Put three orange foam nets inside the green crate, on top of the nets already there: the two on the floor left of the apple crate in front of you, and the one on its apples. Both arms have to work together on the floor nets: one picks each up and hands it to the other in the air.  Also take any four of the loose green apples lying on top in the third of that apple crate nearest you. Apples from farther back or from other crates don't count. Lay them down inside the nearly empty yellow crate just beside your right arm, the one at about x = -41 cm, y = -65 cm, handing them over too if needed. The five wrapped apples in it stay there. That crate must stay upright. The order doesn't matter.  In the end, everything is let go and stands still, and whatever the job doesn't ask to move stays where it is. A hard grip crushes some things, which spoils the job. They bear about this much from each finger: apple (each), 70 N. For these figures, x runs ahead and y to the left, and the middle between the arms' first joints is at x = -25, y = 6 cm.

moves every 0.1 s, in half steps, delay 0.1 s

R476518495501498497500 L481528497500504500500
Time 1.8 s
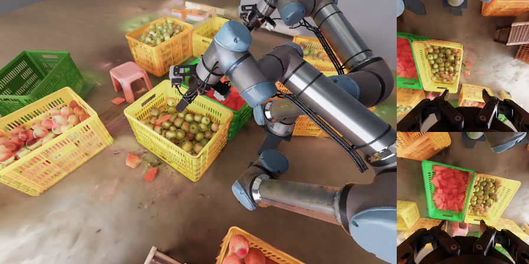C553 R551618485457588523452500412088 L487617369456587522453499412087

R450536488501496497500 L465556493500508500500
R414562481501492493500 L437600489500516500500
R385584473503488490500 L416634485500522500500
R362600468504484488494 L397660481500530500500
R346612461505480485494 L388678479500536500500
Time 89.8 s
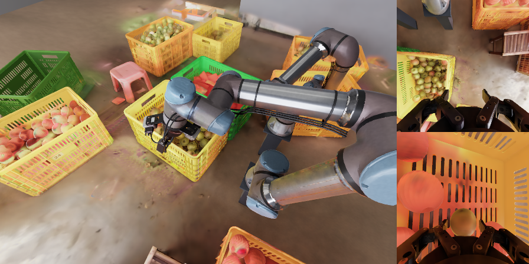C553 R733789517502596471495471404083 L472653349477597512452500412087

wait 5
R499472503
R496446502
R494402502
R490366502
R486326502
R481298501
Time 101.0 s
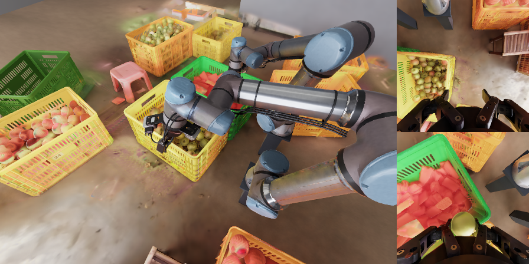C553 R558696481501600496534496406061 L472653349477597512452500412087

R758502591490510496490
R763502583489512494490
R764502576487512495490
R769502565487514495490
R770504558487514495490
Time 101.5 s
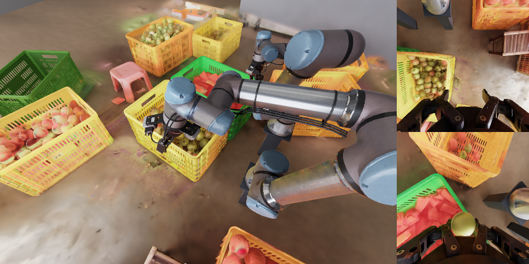C553 R597696496504600491528490405061 L472653349477597512452500412087

R773504549487514495490
R774504541487514495490
R777504532487514495490
R778504525487514495490
R779506518487514495490
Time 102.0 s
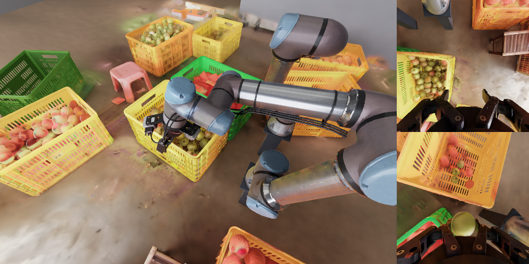C553 R637697504505599484521483404061 L472653349477597512452500412087

R779508511487514495490
R780508509487514495490
R779508505487514495490
R780508504487514495490
R780510502487514495490
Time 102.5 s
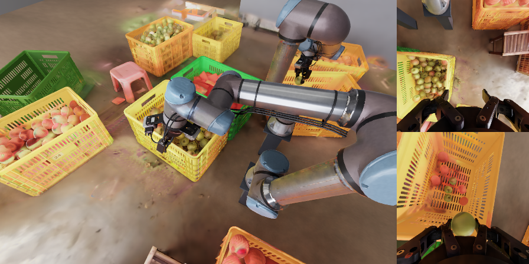C553 R679698507507597477513476404061 L472653349477597512452500412087

R780518502487514495490
R778526503486514493490
R768556501484514493490
R757586501484514493490
R726634498484514493490
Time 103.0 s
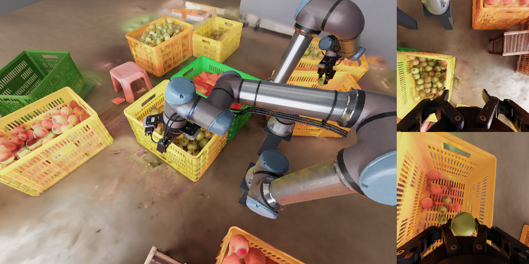C553 R720701508508595470505469405061 L472653349477597512452500412087

R695674496487514495490
R649712493489514494490
R611740491490512496490
R579758492490510496490
R556768490492510497490
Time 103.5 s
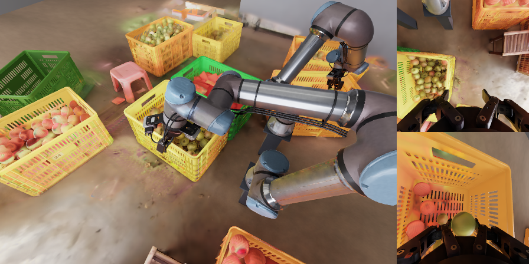C553 R748727507508592463498463407061 L472653349477597512452500412087

R539764490492508497490
R529758491495506498490
R519730492
R510704494
R505666496
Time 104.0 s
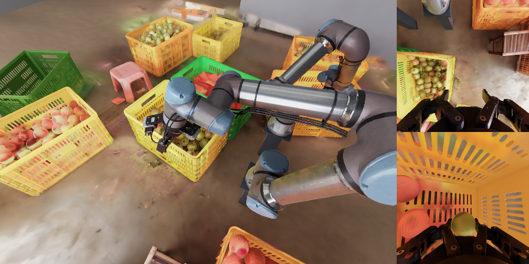C553 R754766506508591459494460409061 L472653349477597512452500412087

R503638497
R501608497
R501588497
R501562497
R501540497
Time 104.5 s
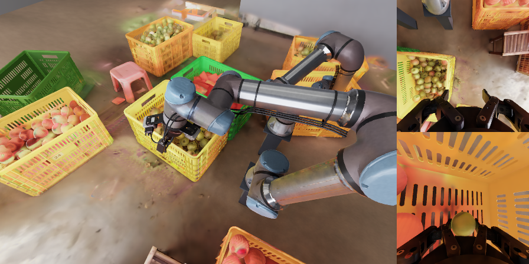C553 R754786506508591459493460409061 L472653349477597512452500412087

R502522499500500500514
R502510499500500500514
R500506500500500500514
R500502500500500500514
R500500500500500500514
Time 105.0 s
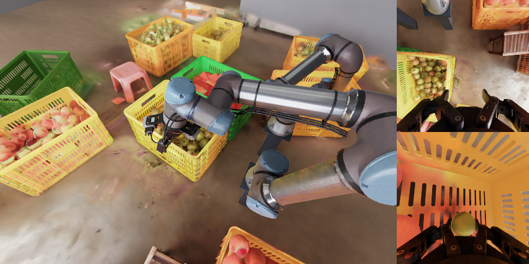C553 R754789506508591459493460409068 L472653349477597512452500412087

hold
hold
hold
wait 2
R498472501
R496444500
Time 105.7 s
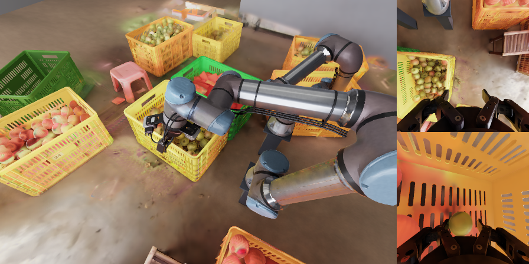C553 R754790506508591459493460409075 L472653349477597512452500412087

R492398501
R490360502
R484324502
R480300504
R476284504
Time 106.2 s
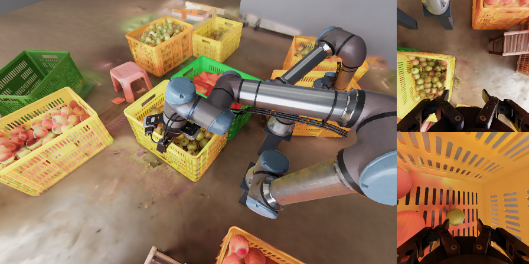C553 R753774506508591459493460409075 L472653349477597512452500412087

R473274502
R468270502
R467268503
R465268504
R464268502
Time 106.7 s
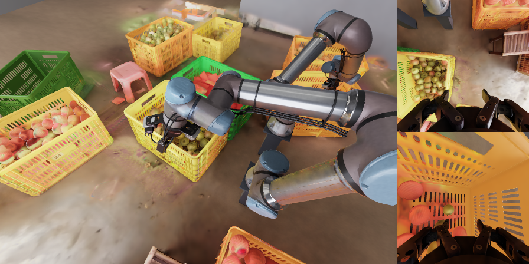C553 R750740506508591459493460409075 L472653349477597512452500412087

R464276502
R464282502
R471306503
R474330504
R482380503
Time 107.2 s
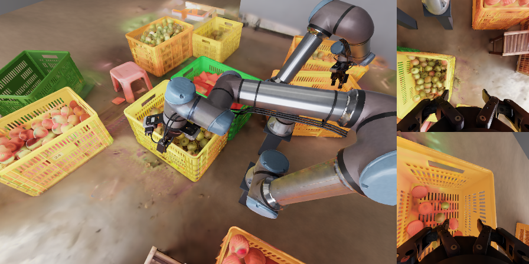C553 R745708506508591459493459409075 L472653349477597512452500412087

R488422503
R493456503
R497478503
R499490503
hold
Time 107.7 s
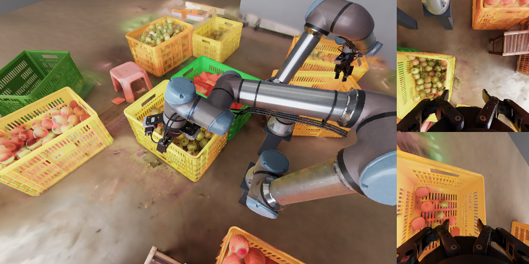C553 R743695506508591459493459409075 L472653349477597512452500412087

R501504502
R501508502
R500508500
R500508500
R500508500
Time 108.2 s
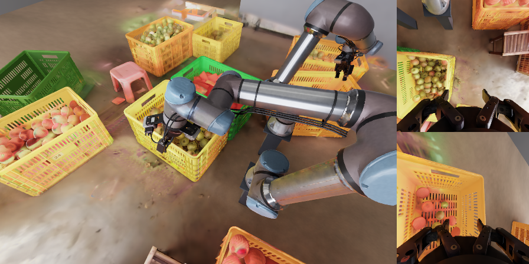C553 R743694507508591459493460409075 L472653349477597512452500412087

R499508498
R499504498
hold
hold
hold
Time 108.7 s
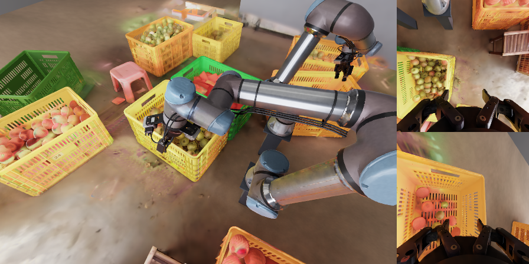C553 R743695507508591459493460409075 L472653349477597512452500412087

hold
hold
hold
hold
hold
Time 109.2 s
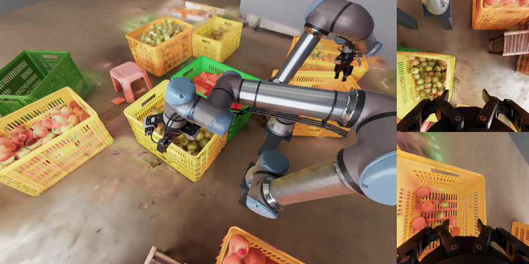C553 R743695507508591459493460409075 L472653349477597512452500412087

hold
hold
hold
hold
hold
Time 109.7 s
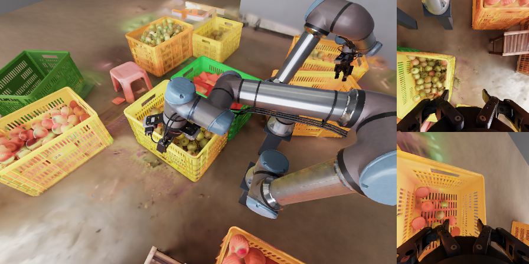C553 R743695507508591459493460409075 L472653349477597512452500412087

done
